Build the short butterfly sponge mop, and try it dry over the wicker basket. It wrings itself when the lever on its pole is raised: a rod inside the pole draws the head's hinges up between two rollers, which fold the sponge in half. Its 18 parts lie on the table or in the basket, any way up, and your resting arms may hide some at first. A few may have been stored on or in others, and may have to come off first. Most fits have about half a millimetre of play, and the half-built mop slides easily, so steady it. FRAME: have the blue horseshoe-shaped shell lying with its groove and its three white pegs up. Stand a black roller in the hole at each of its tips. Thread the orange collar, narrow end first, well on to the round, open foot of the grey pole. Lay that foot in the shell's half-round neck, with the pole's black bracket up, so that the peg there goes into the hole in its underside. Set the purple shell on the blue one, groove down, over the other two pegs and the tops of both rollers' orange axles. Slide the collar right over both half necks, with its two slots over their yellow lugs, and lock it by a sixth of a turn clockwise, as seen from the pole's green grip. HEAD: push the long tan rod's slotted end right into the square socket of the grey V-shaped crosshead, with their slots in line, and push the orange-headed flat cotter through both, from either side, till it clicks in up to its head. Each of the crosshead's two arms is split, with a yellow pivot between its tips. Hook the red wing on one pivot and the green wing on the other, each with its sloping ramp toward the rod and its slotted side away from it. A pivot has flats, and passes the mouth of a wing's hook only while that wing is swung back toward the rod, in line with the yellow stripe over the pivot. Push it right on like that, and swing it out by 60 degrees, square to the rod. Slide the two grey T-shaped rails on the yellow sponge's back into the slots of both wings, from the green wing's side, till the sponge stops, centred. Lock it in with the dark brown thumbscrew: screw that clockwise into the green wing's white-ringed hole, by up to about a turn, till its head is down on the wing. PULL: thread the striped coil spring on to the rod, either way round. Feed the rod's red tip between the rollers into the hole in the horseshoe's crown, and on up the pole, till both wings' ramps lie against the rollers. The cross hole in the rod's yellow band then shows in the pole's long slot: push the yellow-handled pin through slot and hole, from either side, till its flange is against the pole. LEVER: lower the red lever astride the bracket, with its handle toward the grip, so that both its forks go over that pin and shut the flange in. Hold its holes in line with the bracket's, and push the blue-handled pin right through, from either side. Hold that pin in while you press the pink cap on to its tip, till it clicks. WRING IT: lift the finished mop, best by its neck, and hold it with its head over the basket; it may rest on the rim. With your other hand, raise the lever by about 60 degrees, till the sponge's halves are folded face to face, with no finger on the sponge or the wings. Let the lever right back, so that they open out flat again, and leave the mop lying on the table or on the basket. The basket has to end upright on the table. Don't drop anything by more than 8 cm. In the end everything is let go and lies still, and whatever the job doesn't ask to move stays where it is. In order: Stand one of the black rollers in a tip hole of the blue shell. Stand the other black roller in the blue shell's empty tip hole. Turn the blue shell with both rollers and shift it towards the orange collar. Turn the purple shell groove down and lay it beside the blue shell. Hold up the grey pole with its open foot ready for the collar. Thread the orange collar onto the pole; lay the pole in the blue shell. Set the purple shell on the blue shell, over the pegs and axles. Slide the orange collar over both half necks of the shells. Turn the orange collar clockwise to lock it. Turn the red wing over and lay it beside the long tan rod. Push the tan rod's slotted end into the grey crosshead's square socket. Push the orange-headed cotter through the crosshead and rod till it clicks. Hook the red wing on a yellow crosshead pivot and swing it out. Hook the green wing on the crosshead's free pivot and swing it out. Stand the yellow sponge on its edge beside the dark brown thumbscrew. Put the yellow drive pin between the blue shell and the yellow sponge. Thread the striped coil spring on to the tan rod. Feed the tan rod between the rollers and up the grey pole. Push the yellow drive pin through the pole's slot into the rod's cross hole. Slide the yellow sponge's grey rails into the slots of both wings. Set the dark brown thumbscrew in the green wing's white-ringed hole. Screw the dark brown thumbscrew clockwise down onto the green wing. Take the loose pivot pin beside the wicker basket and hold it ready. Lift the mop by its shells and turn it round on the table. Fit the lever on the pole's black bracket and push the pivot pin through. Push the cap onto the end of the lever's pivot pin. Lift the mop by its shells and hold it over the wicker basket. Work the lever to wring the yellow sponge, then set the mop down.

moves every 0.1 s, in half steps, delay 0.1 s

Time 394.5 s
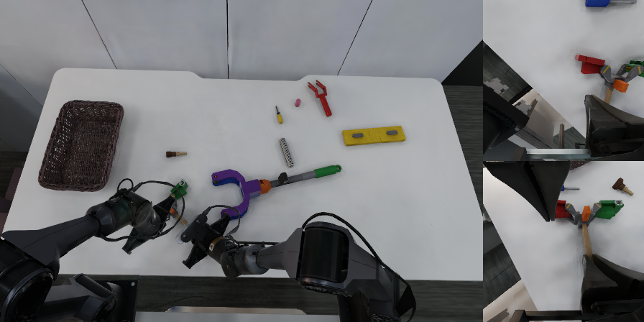C566 R473723294446574541562500579009 L448712292501600501560499580000

L475502517
L451506533
L451504533
L448502540
L445502549502500500500
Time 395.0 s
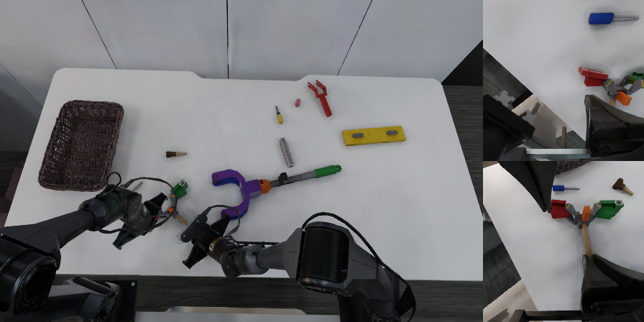C566 R473723294446574541562500579009 L441714295500600499561501579000

L454500547
L458508544
L454516545
L468532535
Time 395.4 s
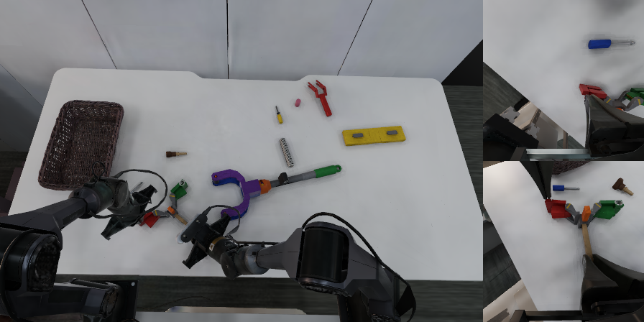C566 R473723294446574541562500579009 L433716301499600498562502579000

L484540525
L501532510
L506520499
L509508487
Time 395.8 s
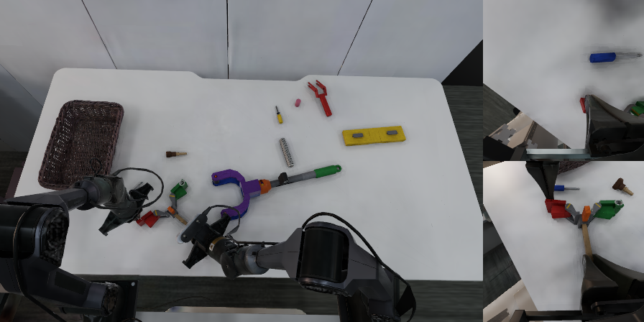C566 R473723294446574541562500579009 L430721304499600500562501578000

L511502485
L513500484
L511498485
L503482495504494499500
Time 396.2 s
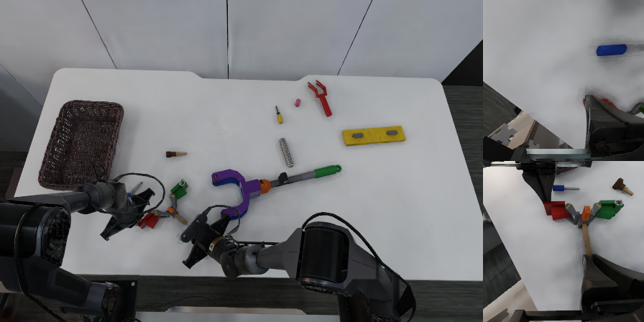C566 R473723294446574541562500579009 L431723300499600498563502578000

L496466507504494499500
L496446509504496499500
L498434507
L498450507
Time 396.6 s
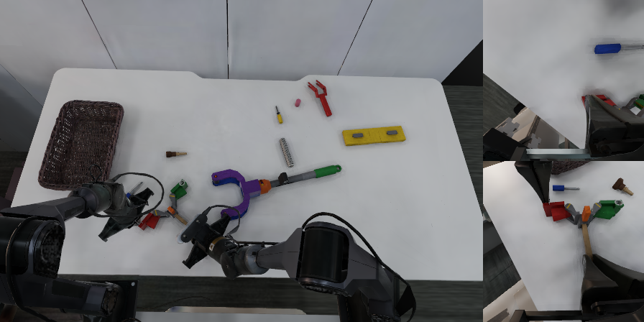C566 R473723294446574542562500579009 L431718300500600500563500578000

L498470507
L500484506
L500488508
L501488510
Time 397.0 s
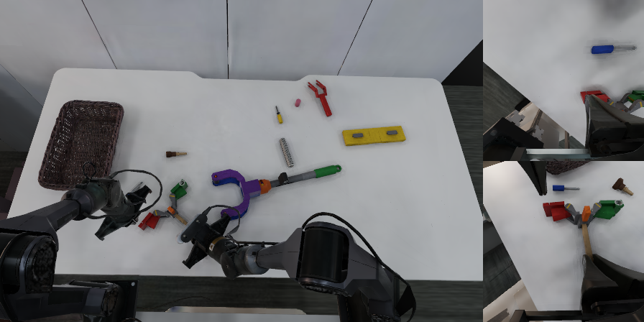C566 R473723294446574542562500579009 L431715300500600499562501578000

L501490510
L500492508
L499496504
hold
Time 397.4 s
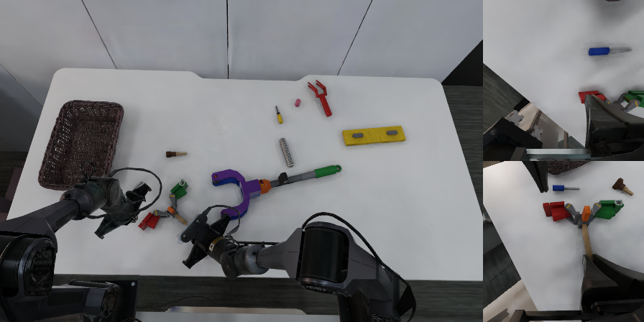C566 R473723294446574542562500579009 L430713301500600501562500578000

hold
hold
hold
R500500500500500500516
R500500500500500500516
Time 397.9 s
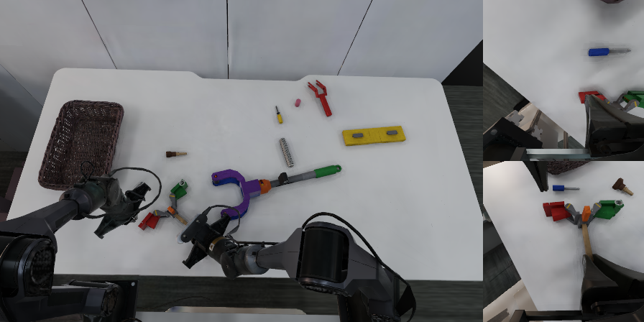C566 R473723294446574542562500579011 L430713301500600501562500579000

R500500500500500500512
hold
hold
hold
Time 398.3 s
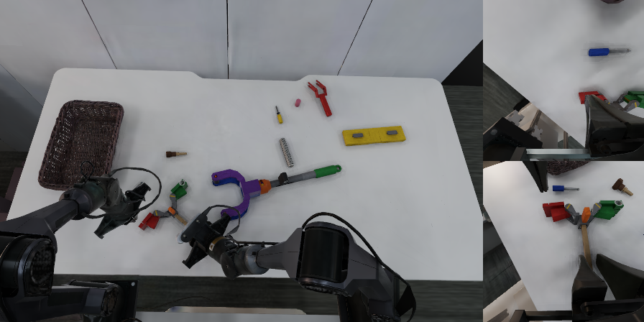C566 R473723294446573542562500579024 L430713301500600501562500579000

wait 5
R515482488
R529464476
R548436488500498500540
R560416499502494501540
R570406521505488503537
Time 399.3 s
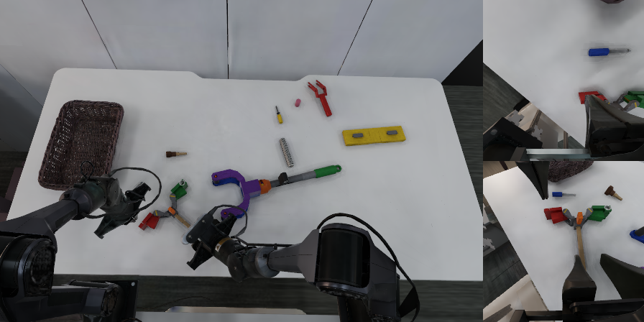C566 R477714293445572542562500579049 L430713301500600501562500579000

R577406534505486503518
R588418545508484500507
R595428550509482496500
R603444554519474485500
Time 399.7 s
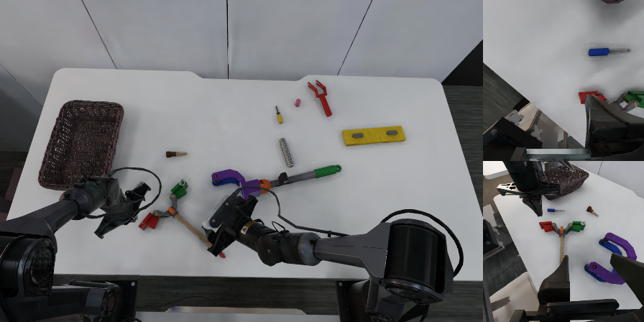C566 R492695302440568543557499582077 L430713301500600501562500579000

R607454555527466477500
R611474556509484479500
R616488559486506487500
R619502560494502477500
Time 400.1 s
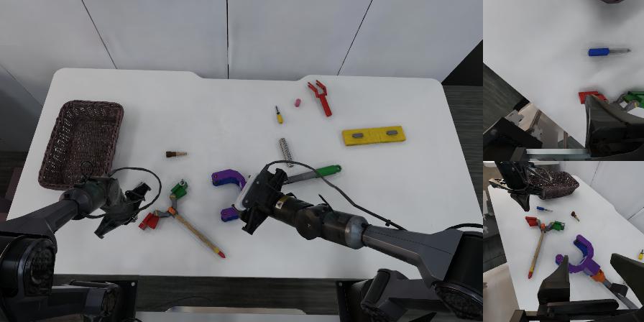C566 R508688313442568544550487586077 L430713301500600501562500579000

R617504561513488462500
R614502566517480454500
R615502570513482453500
R617502571505484453500
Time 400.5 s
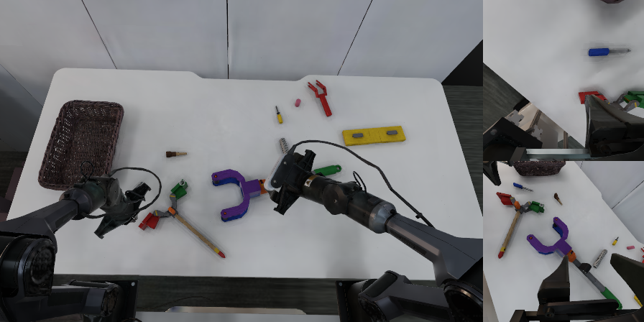C566 R529688325455576547546475585077 L430713301500600501562500579000

R617504569498484453500
R618510567493482450500
R620514566489482449500
R622514566487480448500
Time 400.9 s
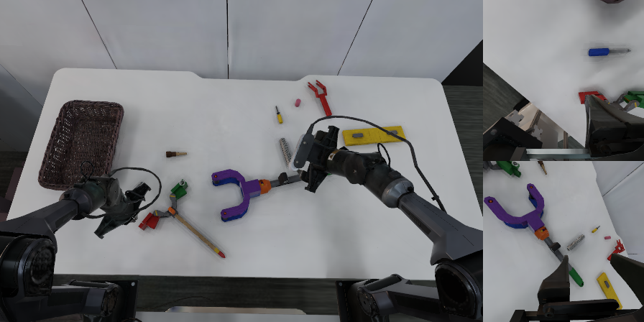C566 R549686339472584546532463587077 L430713301500600501562500579000

R622514566484478446500
R622514564480478445500
R624514563477478444500
R624516563475480444500
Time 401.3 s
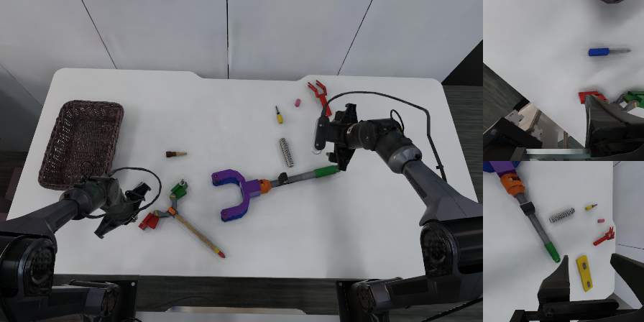C566 R568686352493592539512462592077 L430713301500600501562500579000

R626516563473480443500
R628514562471482443500
R628512562471484443500
R627512560471488443500
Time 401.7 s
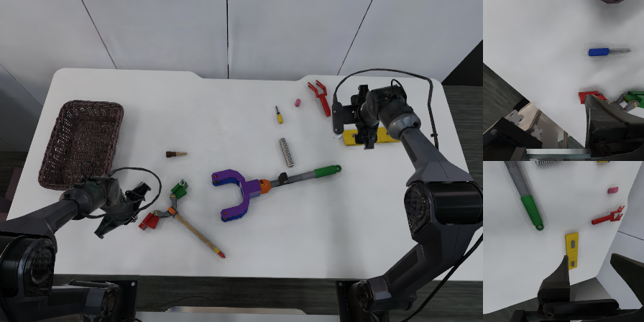C566 R588687365519594529491472596077 L430713301500600501562500579000

R627514560469492444500
R592558538470502456500
R562602515471510468500
R530636496473516482500
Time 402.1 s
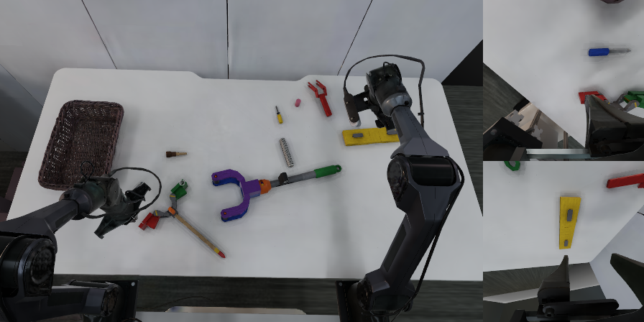C566 R606691376543588519481488598077 L430713301500600501562500579000

R514646490477520489500
R504596491484514494500
R500544492491508496500
R499508496495504497500
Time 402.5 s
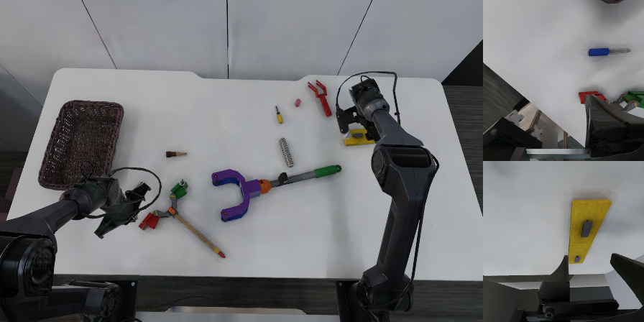C566 R608712376548587506489500599077 L430713301500600501562500579000

R501496496
R500500494
R500504492495502497500
R499504494
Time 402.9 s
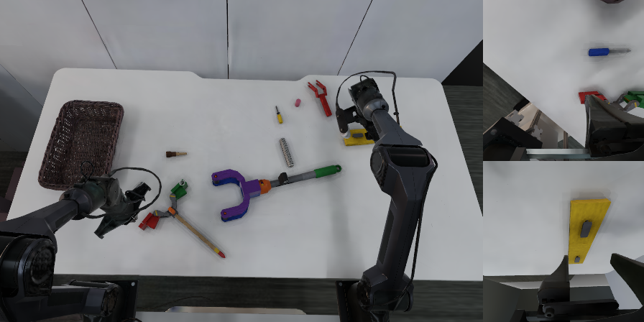C566 R609712376549587505490500600077 L430713301500600501562500579000

R499504496
hold
hold
hold
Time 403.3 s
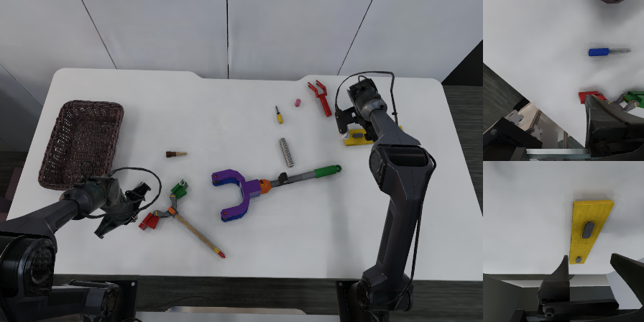C566 R609712375550587504490501600077 L430713301500600501562500579000

hold
R512518499
R522534498
R524540498
R526542497
R523536500
R519530501
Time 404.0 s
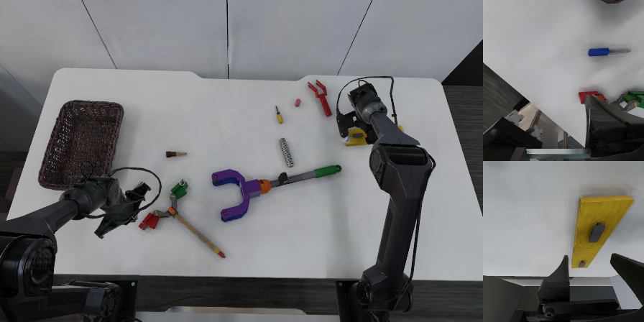C566 R611717374550586502491503600077 L430713301500600501562500579000

R513522503
R513520501
R513520501
R513522503
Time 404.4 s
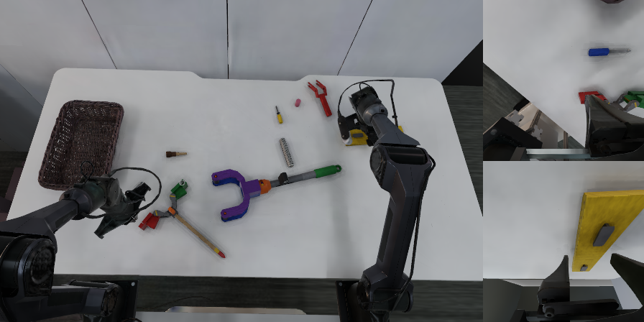C566 R613720375550586502491502600077 L430713301500600501562500579000

R513524501
R511522501
R509514502
R507508502
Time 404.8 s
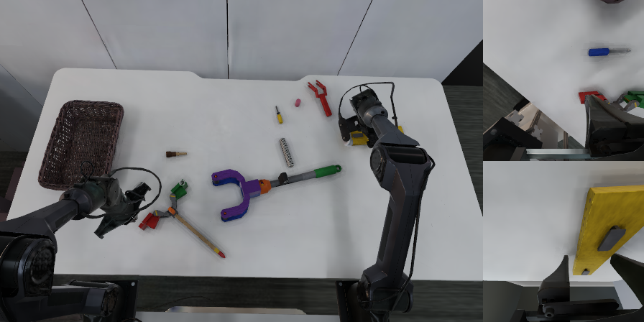C566 R615723374550586502491503600077 L430713301500600501562500579000

R505506503
R505506503
R503506503
R503504503
R502504501
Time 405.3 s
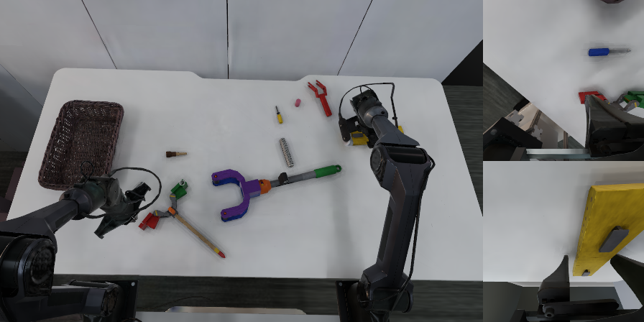C566 R615724375550587503491502600077 L430713301500600501562500579000

hold
hold
hold
hold
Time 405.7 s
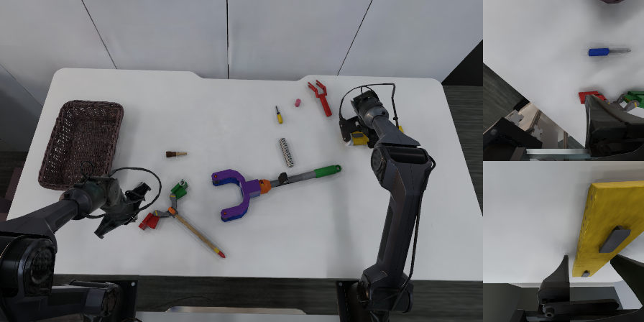C566 R615724375550587503490502600077 L430713301500600501562500579000

hold
R500498500500500498460
R500498500500500498460
R500498500500500498460
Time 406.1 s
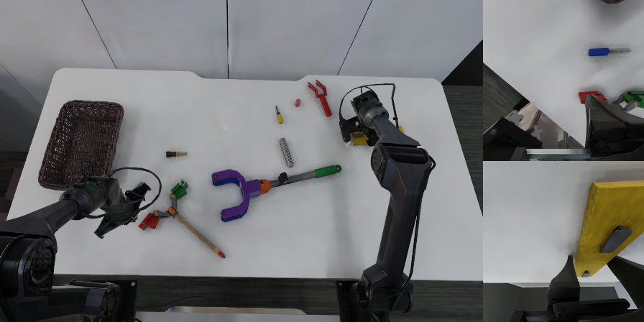C566 R615724375550587503490502600057 L430713301500600501562500579000

R498500500500500500460
R499500502500500500460
R500500502500500500460
hold
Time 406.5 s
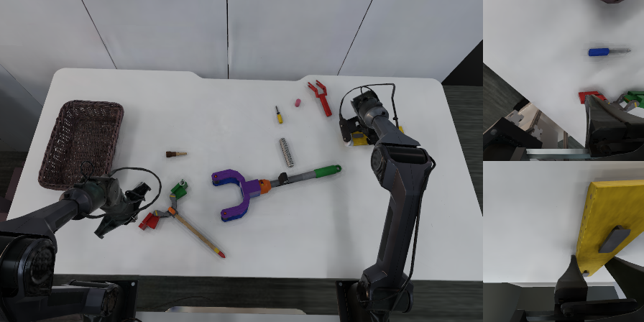C566 R616724375550586503490502600052 L430713301500600501562500579000

hold
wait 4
R498474499
R496450499
R466426496513516517490
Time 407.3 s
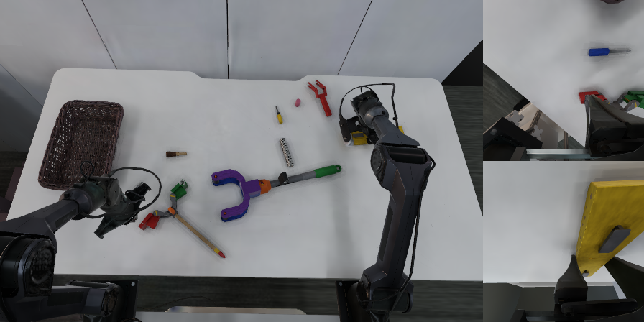C566 R616724375550586503490502600052 L430713301500600501562500579000

R435408498527530532490
R406406495535544547490
R390414489536552553490
R381422487533554557490
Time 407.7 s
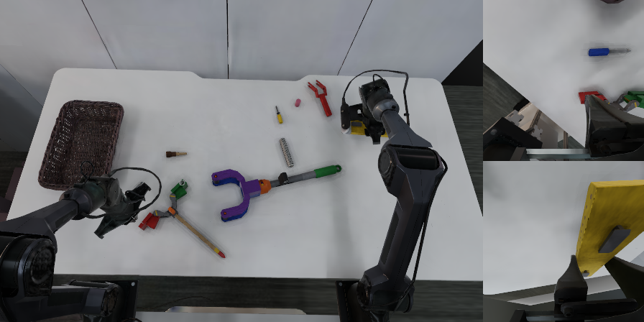C566 R607710375536593509508487599052 L430713301500600501562500579000

R379422488532556560490
R379420488528556561490
R378418492527556563490
R379416494523556564490
